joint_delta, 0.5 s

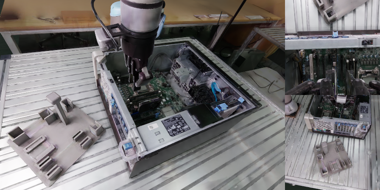R joints 57 -91 111 -107 -87 -123, 455 -124 200, -2 6 -100, -100 1 2, 27. Camera 721 -273 495, -55 38 -74, 42 90 15

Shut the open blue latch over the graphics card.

R407551456510527404499
